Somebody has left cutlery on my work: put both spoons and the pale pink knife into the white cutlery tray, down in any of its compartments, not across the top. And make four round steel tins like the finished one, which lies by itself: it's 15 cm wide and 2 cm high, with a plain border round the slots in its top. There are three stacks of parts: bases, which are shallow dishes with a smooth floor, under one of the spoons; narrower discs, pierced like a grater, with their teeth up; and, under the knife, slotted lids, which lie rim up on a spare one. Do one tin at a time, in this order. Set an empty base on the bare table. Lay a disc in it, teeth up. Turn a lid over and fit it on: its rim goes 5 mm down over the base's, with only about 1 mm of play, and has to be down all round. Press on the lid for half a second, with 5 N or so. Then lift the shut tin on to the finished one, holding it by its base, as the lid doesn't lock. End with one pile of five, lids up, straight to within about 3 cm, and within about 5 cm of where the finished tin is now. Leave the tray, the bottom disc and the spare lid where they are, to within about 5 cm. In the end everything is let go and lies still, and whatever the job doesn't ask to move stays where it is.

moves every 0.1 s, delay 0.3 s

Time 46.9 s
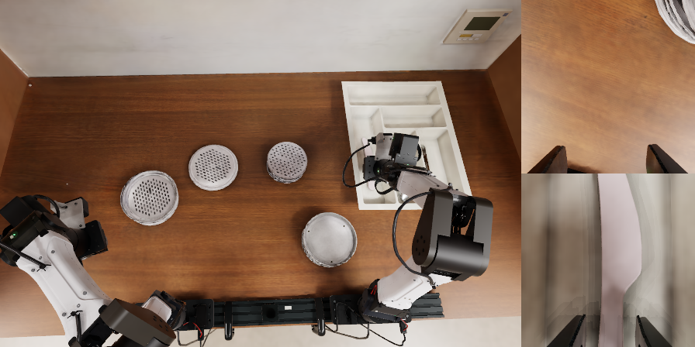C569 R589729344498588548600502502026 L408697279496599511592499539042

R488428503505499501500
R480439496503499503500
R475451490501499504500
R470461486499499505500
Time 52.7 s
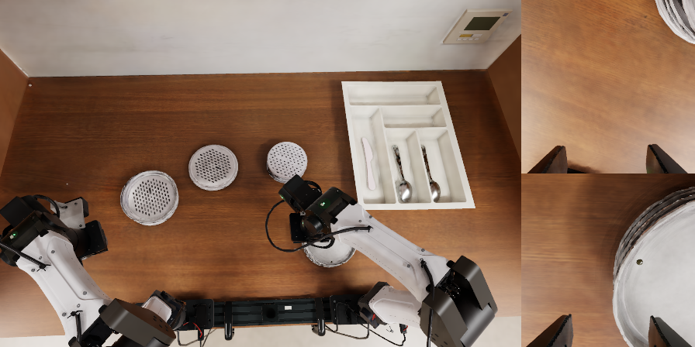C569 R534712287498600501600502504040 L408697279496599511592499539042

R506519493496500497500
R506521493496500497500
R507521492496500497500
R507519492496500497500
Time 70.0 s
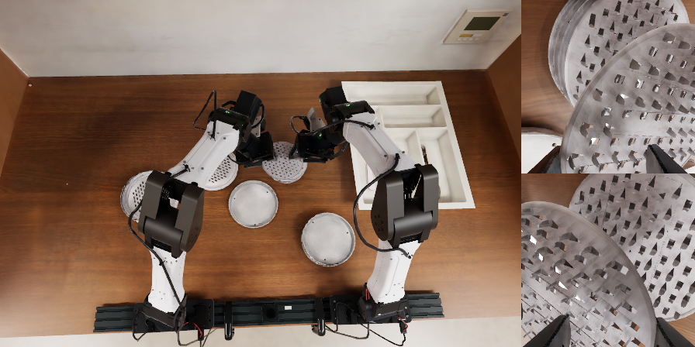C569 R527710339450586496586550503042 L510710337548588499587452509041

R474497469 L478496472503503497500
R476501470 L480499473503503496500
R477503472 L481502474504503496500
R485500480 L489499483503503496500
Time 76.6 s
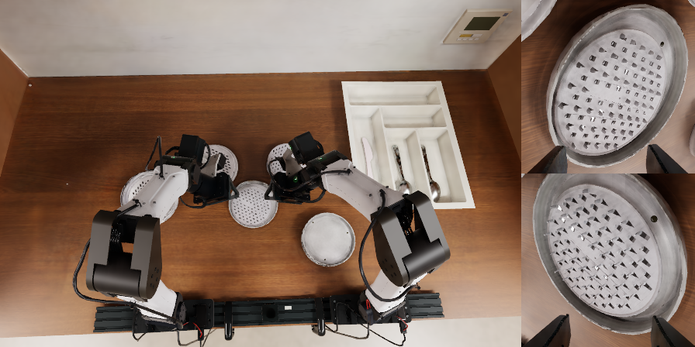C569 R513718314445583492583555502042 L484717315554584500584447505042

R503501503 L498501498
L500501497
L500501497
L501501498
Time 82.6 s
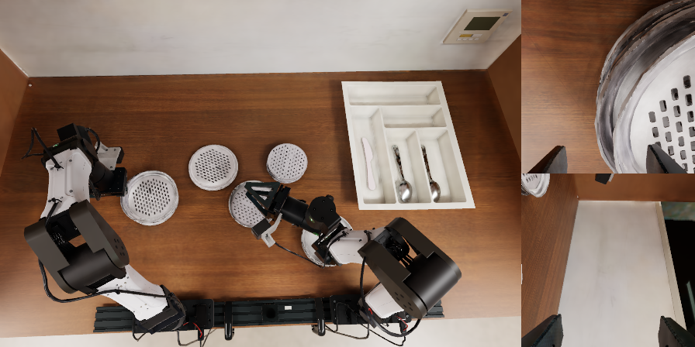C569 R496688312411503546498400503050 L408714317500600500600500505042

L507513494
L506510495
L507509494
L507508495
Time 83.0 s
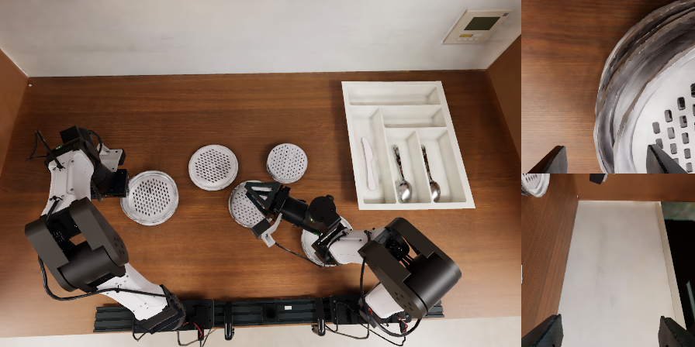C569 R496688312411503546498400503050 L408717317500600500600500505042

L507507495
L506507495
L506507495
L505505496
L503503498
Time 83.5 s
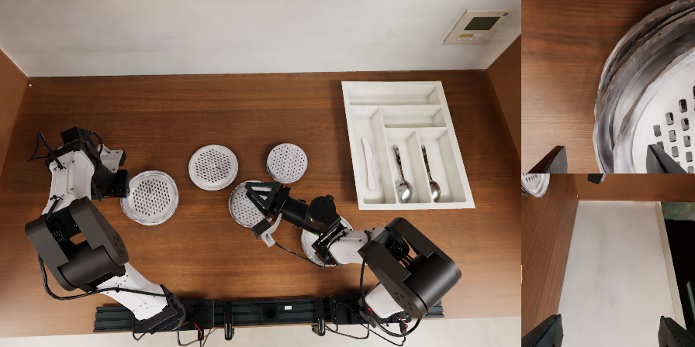C569 R496688312411503546498400503050 L409717316501600499600500505042

L502502500
hold
hold
hold
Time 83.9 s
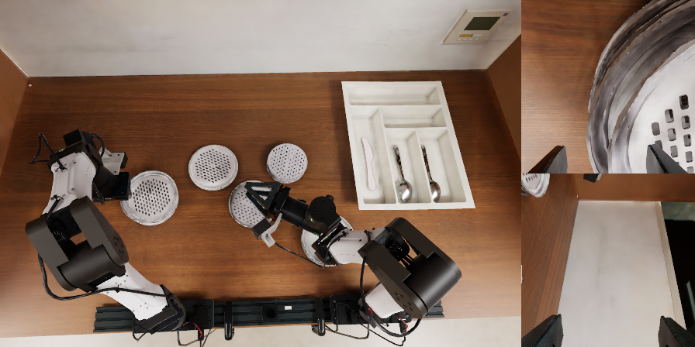C569 R496688312411503546498400503050 L409719315501600498600499506042

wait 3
L500500500500501500460
L500500499500501500460
L500499499500501500485
hold
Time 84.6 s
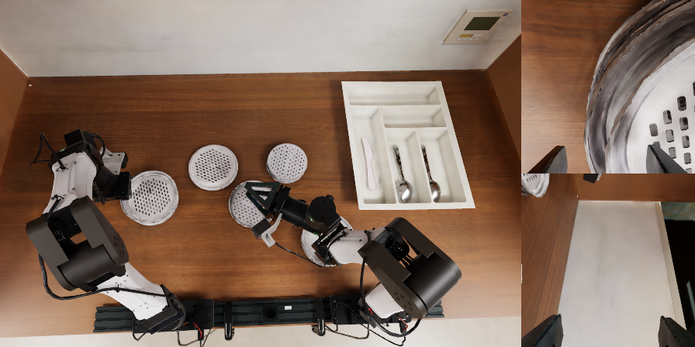C569 R496688312411503546498400503050 L410719315501600498600499506016

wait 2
L500494500
L500490500
L506480503501502501499
L511469507502503501499
L525459516504507502499
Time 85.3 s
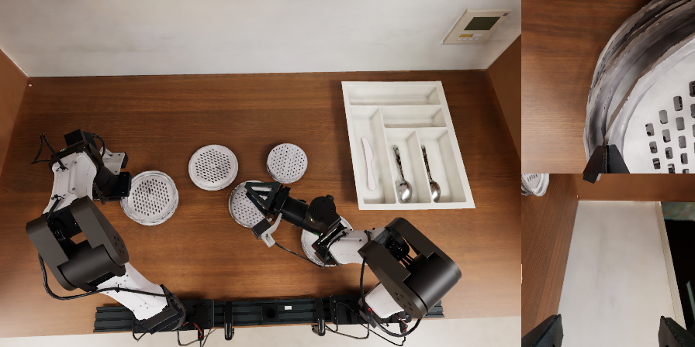C569 R496688312411503546498400503050 L410719315502600497600499506002

L535452524507509503499
L538452525508508503499
L535456523508506503499
L531460521508505503499
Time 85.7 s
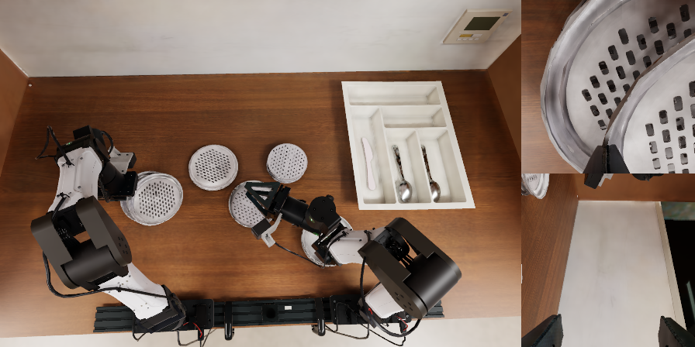C569 R496688312411503546498400503050 L419713315503600491600496497002

L519468516507502502499
L520467515507502502499
L524464515507503501499
L530462518507504501499
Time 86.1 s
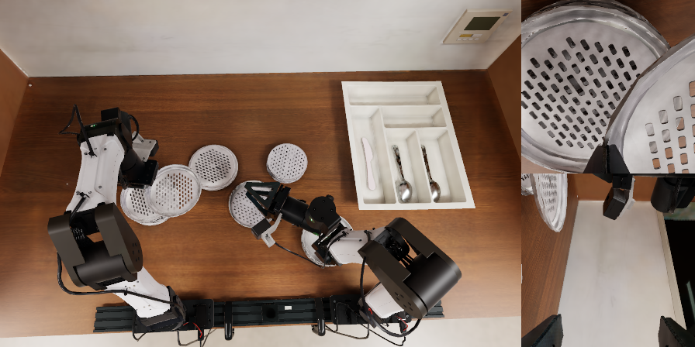C569 R496688312411503546498400503050 L431706320502600493599497486002

L532462519507505501499
L529466517507504501499
L525472515506503501499
L516480511504500500499
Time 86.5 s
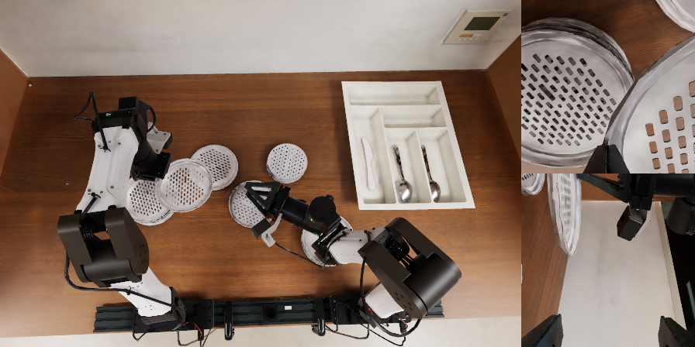C569 R496688312411503546498400503050 L441698323500600494598498479002

L512483510503500500499
L511486509
L512486509502500500499
L511487509503500500499
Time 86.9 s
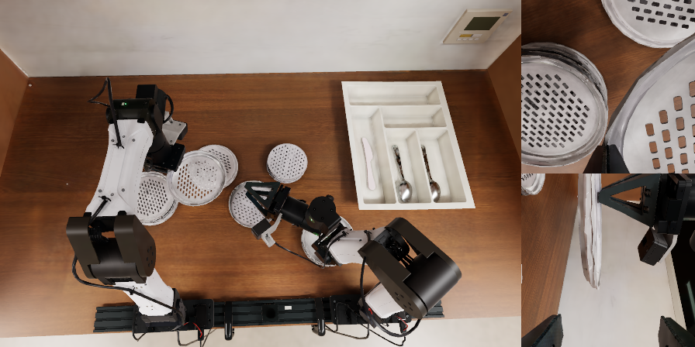C569 R496688312411503546498400503050 L448693326500600496597499474002

L509487508
L507488507503500500499
L507488507
L507489507502500500499
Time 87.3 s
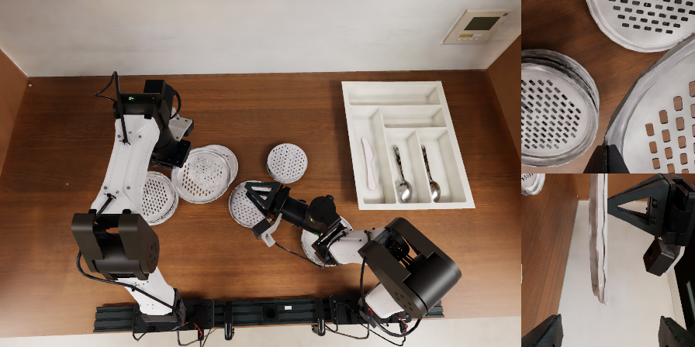C569 R496688312411503546498400503050 L451691327500600496596499472002

L507489507
L504491506
L502492505
L501492505
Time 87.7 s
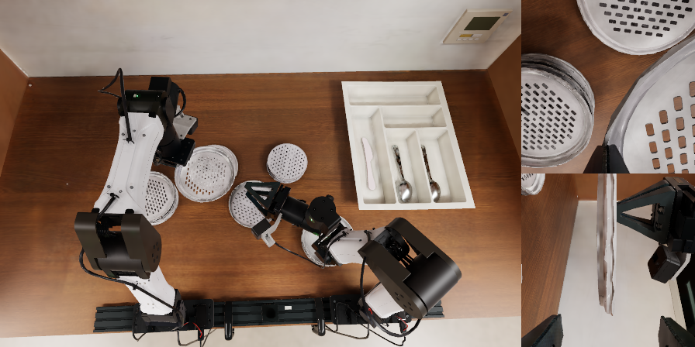C569 R496688312411503546498400503050 L454689328500600496595499470002

L501492505
L501492505
L501494503
L500496501
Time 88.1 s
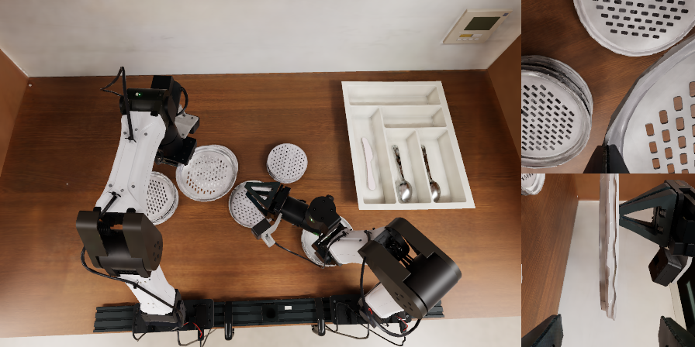C569 R496688312411503546498400503050 L454689328500600497595499470002

L500498501
hold
hold
hold
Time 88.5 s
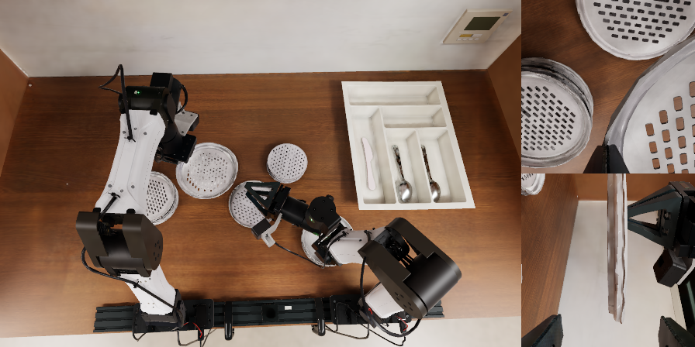C569 R496688312411503546498400503050 L454687329500600498596500471002

hold
R496500501
R493500502
R484500505
R478502507
R482506506
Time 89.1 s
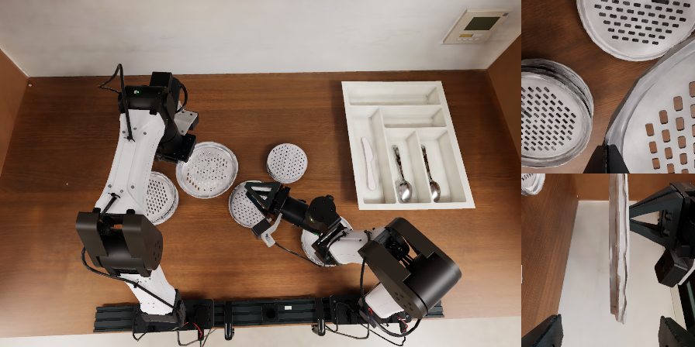C569 R495688312411502546498400502050 L454687329500600498596500471002

R485509507
R485509507
R485509506
R487509505
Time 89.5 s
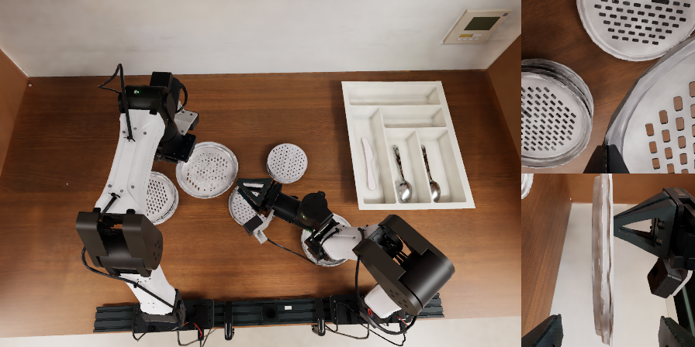C569 R490686314411501546499400501050 L454687329500600498596500471002

R489509505
R489509505
R489509504
R491509502
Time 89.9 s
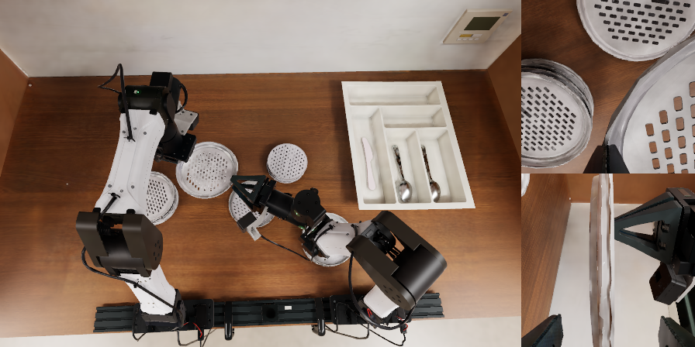C569 R487686316411501546499400501050 L454687329500600498596500471002

R492510502
R491510502
R492510502
R494509501
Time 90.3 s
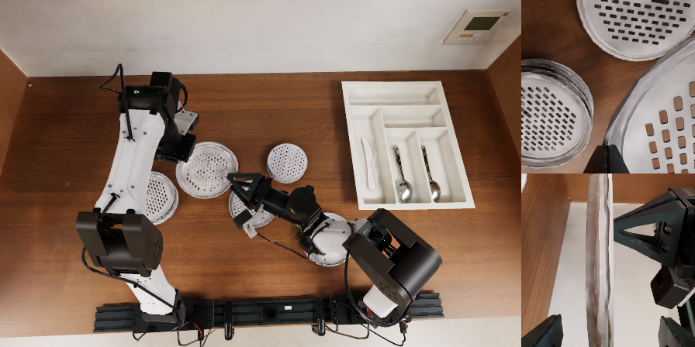C569 R485686317411501546499400501050 L454687329500600498596500471002

R496509501498500499460
R496509500499500499460
R496509500499500499472
R496506500499500499488
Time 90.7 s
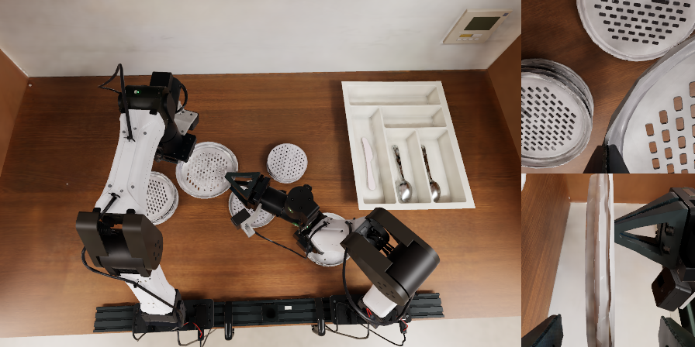C569 R484686317411501546499400501029 L454687329500600498596500471002

R497506500499500499489
R498505500499500499489
R498504500
R499503500 L502500499
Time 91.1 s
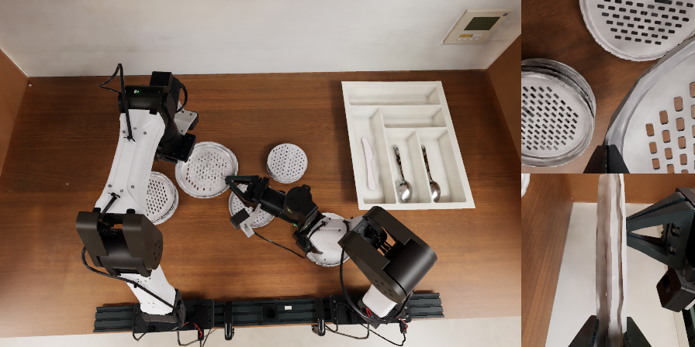C569 R483687317411502546499400502012 L454687329499600499596501471002

R499503500 L502500499
R499503500 L503500499
R500503500 L503500499
R500502500 L503500499
R500502500 L503500499
R500502500 L503500499
R500502500 L503500499
L503500499
R500502500 L503500499
L503500499
L503500499
L503500499
L503500499500501498521
L503500499500501498521
L501500499500500500513
R501491499503500503490 L493500499500500504500
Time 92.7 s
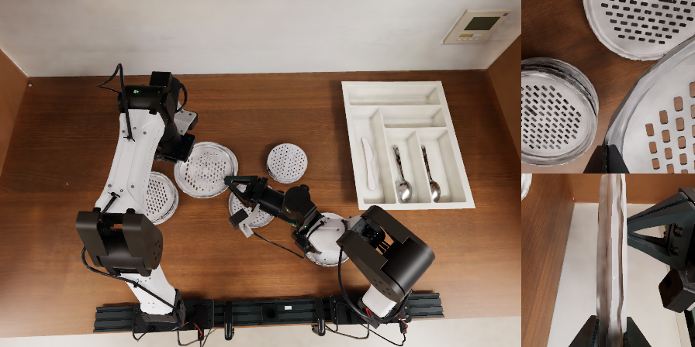C569 R483689317411503546498400503012 L454687329499600498596500472009

R501490500503500503490 L490500500500500506500
R501493499 L490499500501500506500
R501496499 L490496501502500504500
R501496499 L492492501503500503500
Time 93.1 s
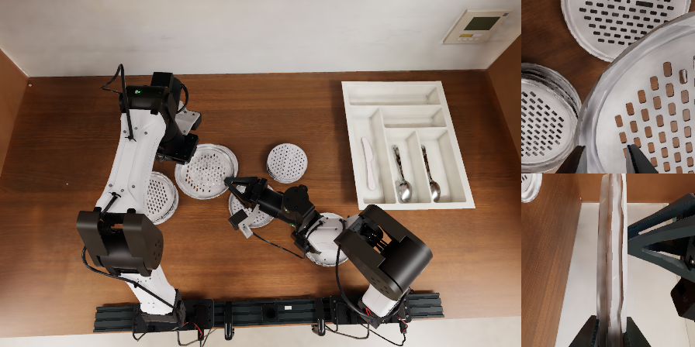C569 R483690317411504546498400503012 L457687329504600498596495471022

R504498498 L491486502507500501500
R507500496 L489479505510500499500
R513506493499499501490 L484479507511500499500
R518513491496499500490 L480483510510500498500
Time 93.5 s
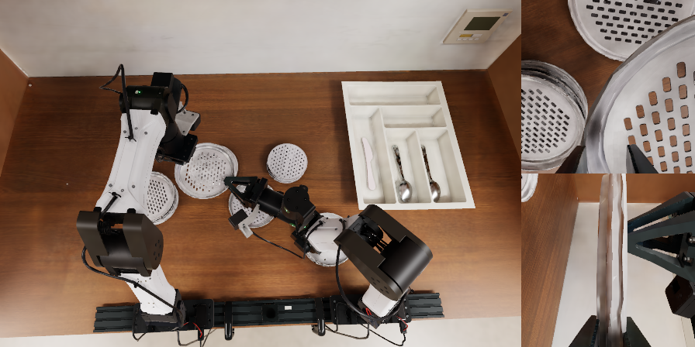C569 R483689317411503546498400503012 L455687329502600498596498471022

R519515493483497505490 L483489510508500498500
R520514496470495511490 L487492509506501498500
R519512498454492518490 L493492507505501498500
R517512497441490523490 L496492506504501499500
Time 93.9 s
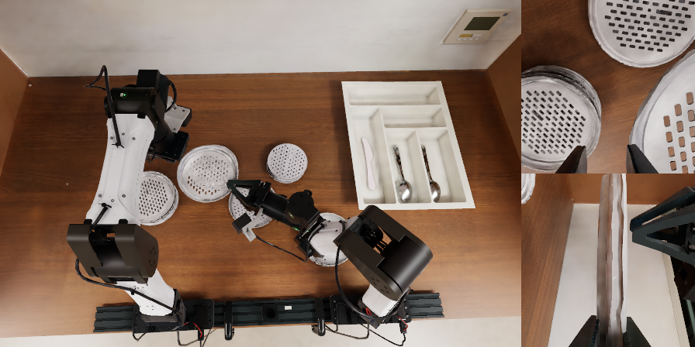C569 R486691315411502546500400505012 L450683330502600507596500472022

R516513496433489523490 L498492506504501499500
R515515494429488522490 L498492506504500499500
R515515493424489520490 L500496504504499499500
R514512493421490519490 L502499502504498498500
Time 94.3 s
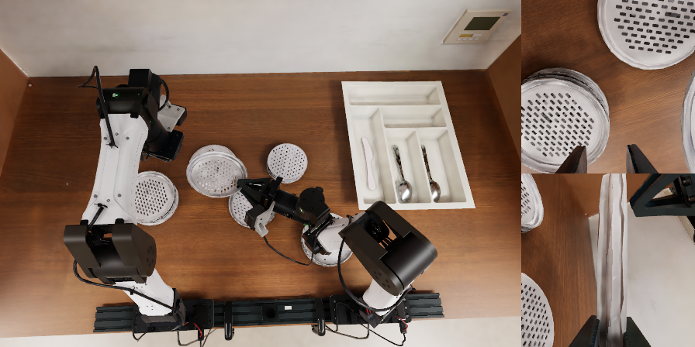C569 R491692316408503540518415549012 L449683331503600507596500471022

R514506495421492517490 L509511494501495498500
R513497497423495516490 L516523486498492498500
R513491498424498513490 L521531482496489498500
R513491498424499510490 L525534481496488499500
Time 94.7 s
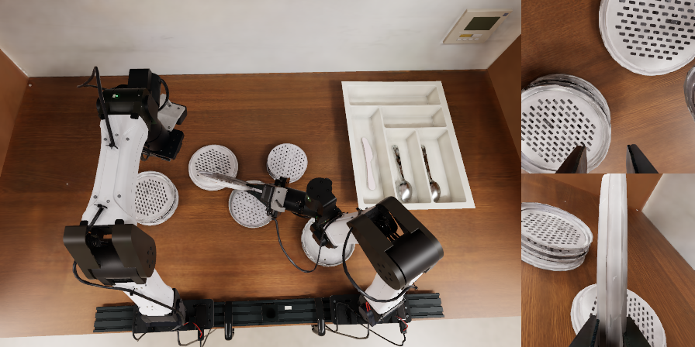C569 R496701315405516528525479595012 L449684331503599510596500471022

R513490499428502507490 L525535480496486500478
R513488500433504504490 L524535479496485500478
R513488500436507500490 L522535479496485501500
R513486503439510498490 L520534480496485501500
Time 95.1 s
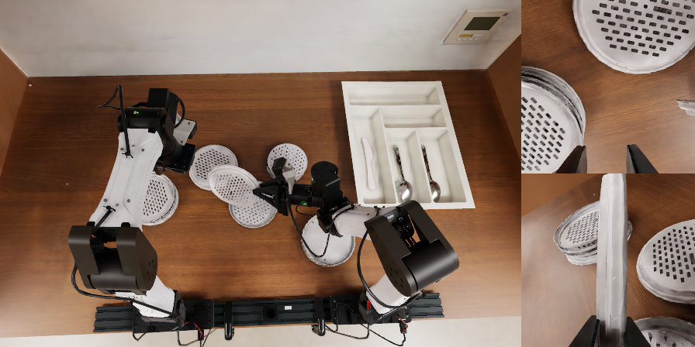C569 R501704315405528514528557577012 L457697325504600505598497479005

R512488505452509496490 L519533481497485502500
R511490507463508495490 L518532482497485503500
R507497507480504497490 L517529483497486503500
R504506507491502500490 L515528485498486503500
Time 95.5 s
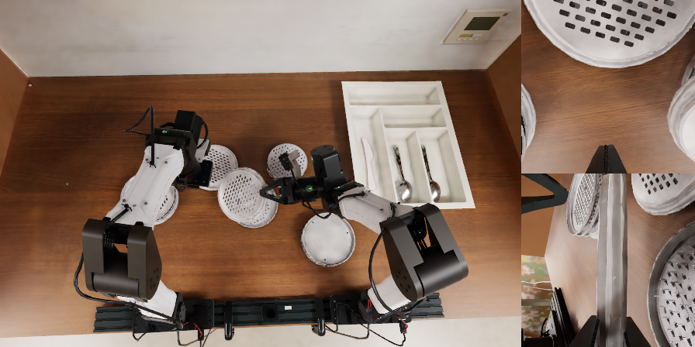C569 R506705313409542499541590517012 L465709319504600501599496490000

R503511504495500501490 L510522489498489503500
R503511502496500501490 L505517491497491503500
R503505503 L500511495498494503500
R503501503 L499510497498496503500
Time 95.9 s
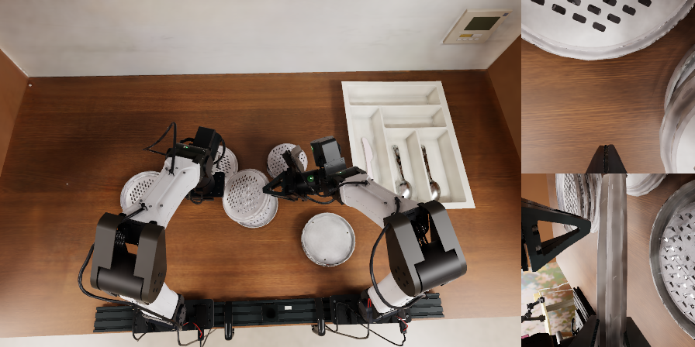C569 R507706314411546495546589501012 L471717314503600499600497500000

R503500502 L498509497498497503500
R503500503 L498509498498498503500
R503500503 L498508498498498503500
R503500502 L498509498498498503500
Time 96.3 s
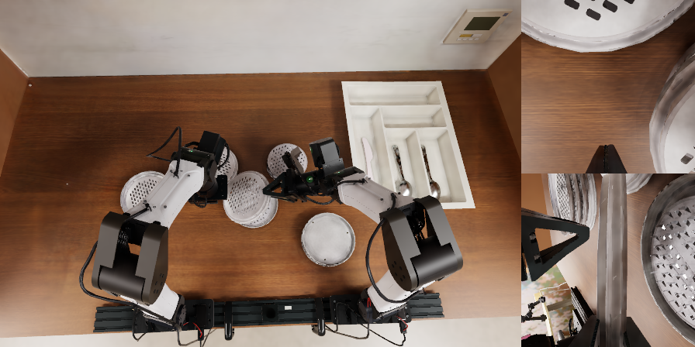C569 R507707314411546494546589500012 L472718313502600499600498504000

R502499502 L498507498498499502500
R500497500 L498505498
R499497500 L499502499
R499498500
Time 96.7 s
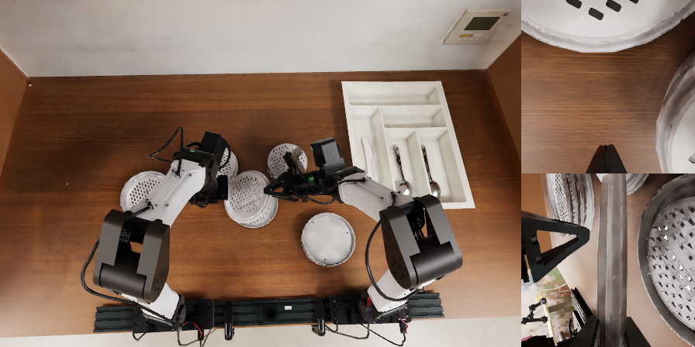C569 R508708315411546495546589499012 L472720313501600498600499505000

hold
hold
hold
hold
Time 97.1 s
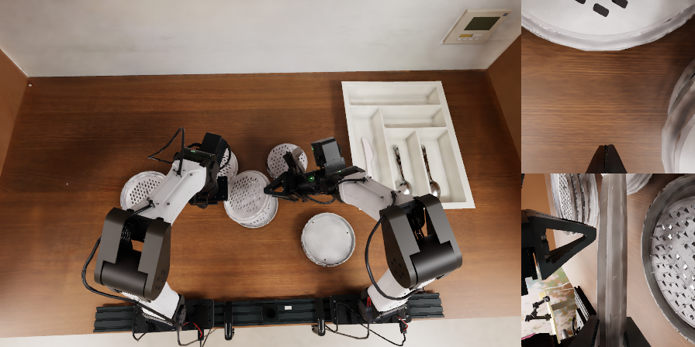C569 R508707315411544494544590499012 L471720313500600497600500505000

R500503500 L501503500
R500505499 L503506500
R500511497 L505514499
R500517495 L507519499
R501522492 L507520498
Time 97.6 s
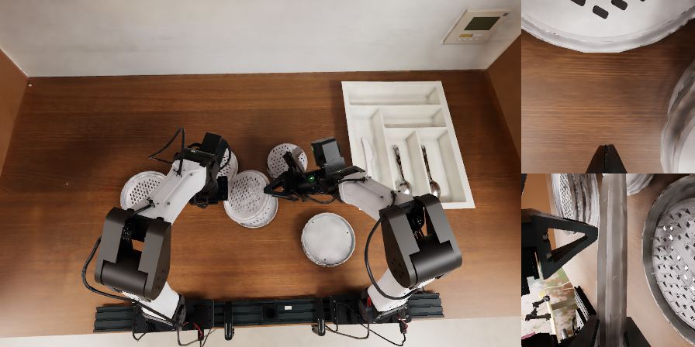C569 R507708315410544494544590500012 L472721313500600498600500505000

R502524488495500498490 L508518498
R502520487495500498490 L508514498
R502516488496500498490 L508511499
R502512489496500498490 L506508499
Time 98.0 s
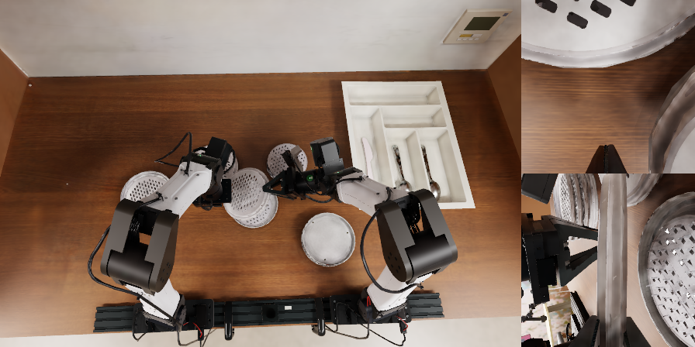C569 R507711317410543496543590503012 L474728313500600498600500505000

R502511489496500498490 L505506499
R501510489496500499540 L504503499
R501509489496500499540 L503501499
R501510489496500499540 L503500499
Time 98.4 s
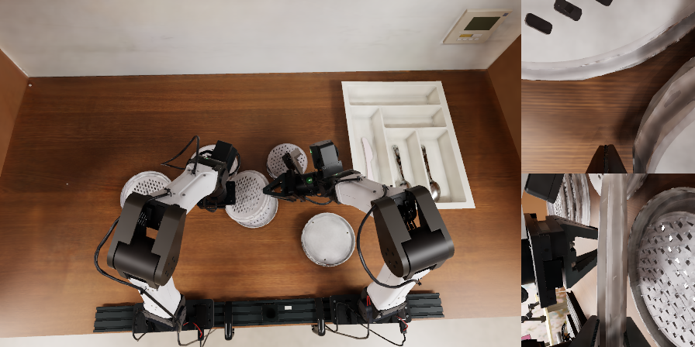C569 R507713316410544496544590502012 L476731313499600498600501505000

R502512488495500498540
R502511491496500498535 L502500500
R501509493497501499515
R501509493497501499500
